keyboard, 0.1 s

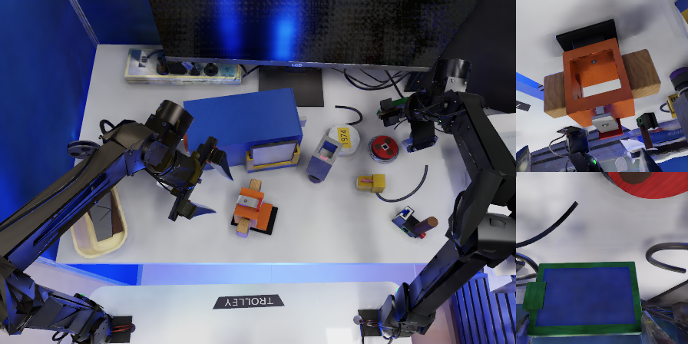R 354 768 481, -13 83 55, -95 5 -29, 70. L -57 714 235, 59 80 -14, 45 -18 87, 70. Camera 856, 2 93 37, 100 -3 0

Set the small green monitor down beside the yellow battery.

R> r8 s3 k1 q2 l2 x41 L> a4 r1 i2 e1 j2 x1
